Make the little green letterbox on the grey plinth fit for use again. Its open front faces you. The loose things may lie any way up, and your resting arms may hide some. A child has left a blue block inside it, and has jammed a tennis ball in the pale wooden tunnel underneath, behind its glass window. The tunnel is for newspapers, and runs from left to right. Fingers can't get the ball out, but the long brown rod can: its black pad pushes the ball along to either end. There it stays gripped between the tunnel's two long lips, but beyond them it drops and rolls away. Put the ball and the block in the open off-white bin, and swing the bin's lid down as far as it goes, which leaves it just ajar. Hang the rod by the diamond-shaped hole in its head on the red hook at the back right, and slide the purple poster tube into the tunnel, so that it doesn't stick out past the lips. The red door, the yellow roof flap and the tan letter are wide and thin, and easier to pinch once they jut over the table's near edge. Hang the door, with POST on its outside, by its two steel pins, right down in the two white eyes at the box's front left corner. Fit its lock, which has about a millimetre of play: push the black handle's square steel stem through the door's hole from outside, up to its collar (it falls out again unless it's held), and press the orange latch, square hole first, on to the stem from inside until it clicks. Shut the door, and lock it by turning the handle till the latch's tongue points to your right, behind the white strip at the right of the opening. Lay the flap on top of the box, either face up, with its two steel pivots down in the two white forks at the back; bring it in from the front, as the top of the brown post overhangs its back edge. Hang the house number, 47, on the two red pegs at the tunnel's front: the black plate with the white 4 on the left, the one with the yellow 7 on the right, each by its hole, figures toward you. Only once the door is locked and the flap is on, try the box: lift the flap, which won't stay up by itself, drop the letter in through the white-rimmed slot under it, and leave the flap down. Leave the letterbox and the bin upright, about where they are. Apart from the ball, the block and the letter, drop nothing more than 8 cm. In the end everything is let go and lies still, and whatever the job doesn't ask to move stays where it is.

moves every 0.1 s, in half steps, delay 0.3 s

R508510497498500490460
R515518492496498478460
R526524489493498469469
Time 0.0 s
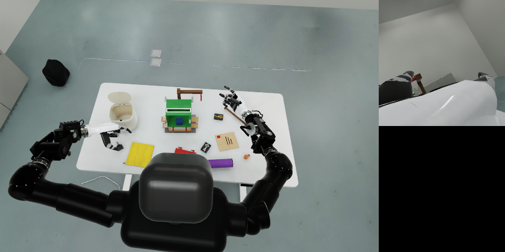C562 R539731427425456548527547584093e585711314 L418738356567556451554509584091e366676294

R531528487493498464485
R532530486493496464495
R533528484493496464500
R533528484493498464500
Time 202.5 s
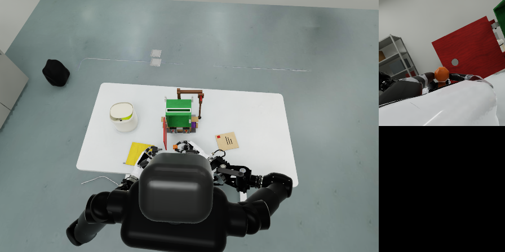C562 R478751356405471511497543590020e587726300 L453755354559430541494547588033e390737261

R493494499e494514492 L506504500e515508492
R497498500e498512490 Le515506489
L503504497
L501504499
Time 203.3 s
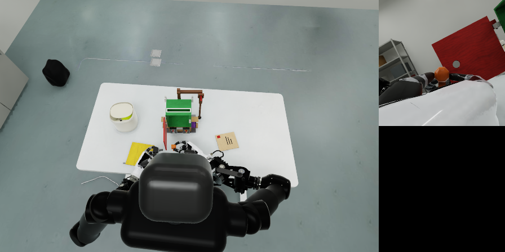C562 R476750356406468513497545589020e586729299 L454756353561430538494543590033e393739261

Re496520478
Re490540455
Re485546445
Re479548443
R503504500e472550436
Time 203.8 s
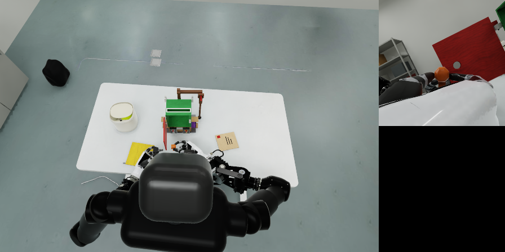C562 R476750356406468512496544590020e585731297 L454756353561430538494544590033e393739261

R506508500e464552432
R509508502e457550428
R510508504e459542438
R512510505
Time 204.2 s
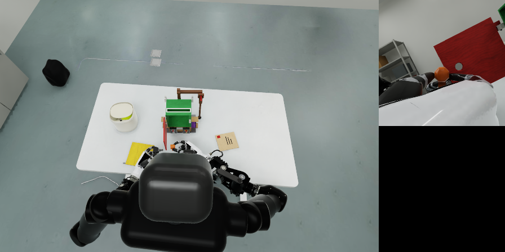C562 R475749355406467512495545589020e582738288 L454756353561430538494543590033e393739261

R510510504
R507508504
R506506503
R504504501
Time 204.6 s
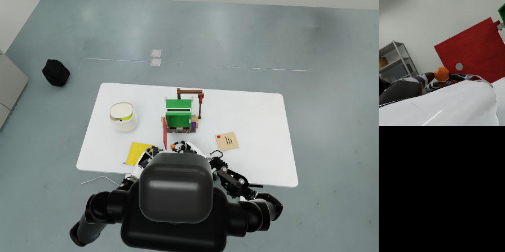C562 R475749355407467512496545589020e577744282 L454756353561430538494543590033e393739261

R501504501
hold
hold
hold
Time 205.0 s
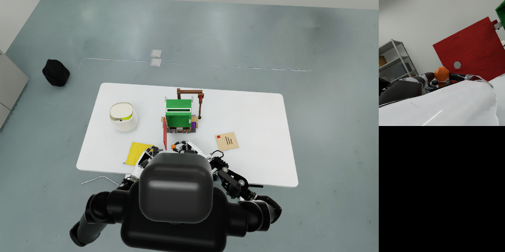C562 R476750356406468513497545589020e576745280 L454756353561430538494543590033e393739261

hold
hold
R499500510501500499490 L500492508
R498500520 L501484517501500501490
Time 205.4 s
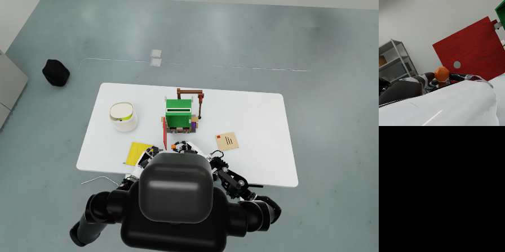C562 R476750356406468513497545589020e576745279 L454756353561430538494543590033e393739261

R497498524504502498490 L498478523
R497498521 L500480521504500501490
R497496519 L500480521
R498496517503500500490 L498482520
R498498514 L499482518504500501490
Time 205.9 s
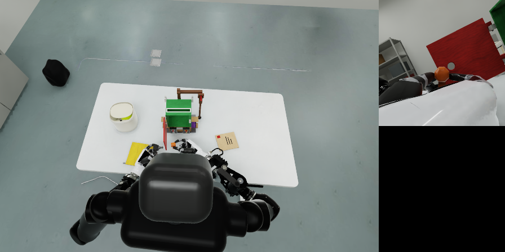C562 R476750359406469513498544590020e574745282 L455753356561430537494543590033e393739262

R498498514503500500490 L498484517
R498496511 L498488514
R495496509501502499490 L503492508
R489496506 L509492508
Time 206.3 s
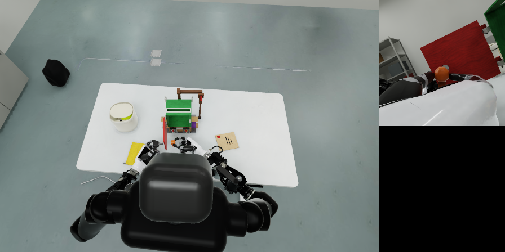C562 R475751362406470513498543590020e573745284 L455750360562430536494541591033e392739265

R490496502 L506494505
R494498500 L509496502
L511498500
L508498500
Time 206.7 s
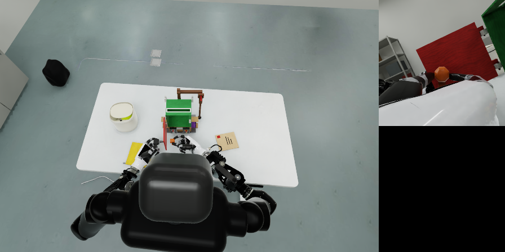C562 R474750364406470513499542591020e572746285 L455749362562430535494541591033e393740266

L507496501
L510498501
L510498501
L508498500
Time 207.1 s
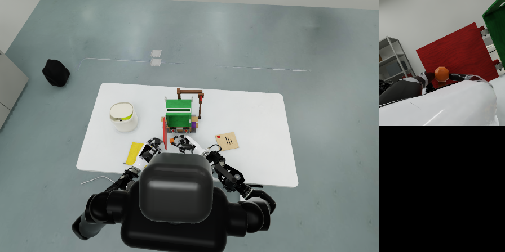C562 R474750364406470513499542591020e572746285 L457749362562430535494541591033e393740266

L508498500
L510498501
L507498501
L506498500
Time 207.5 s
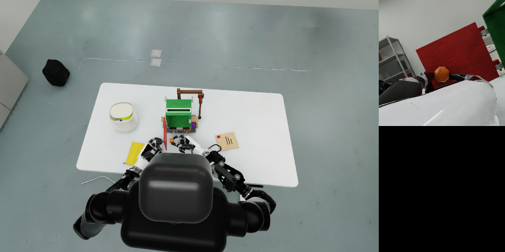C562 R474750364406470513499542591020e572746286 L459749362562430535494541591033e394741267

L507500501
L508498500
L506498500
L506498500
